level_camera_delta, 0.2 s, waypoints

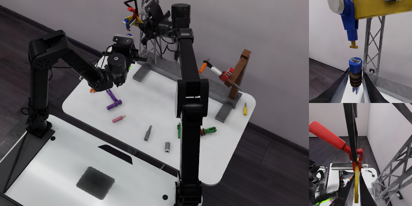R -50 879 959, -81 28 51, 53 0 85, 6. L -96 990 978, 16 2 99, 99 3 -16, 31. Camera 1233, 0 82 57, 100 0 0

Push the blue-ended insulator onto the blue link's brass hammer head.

R500500500500500500494 L501492499502500496469
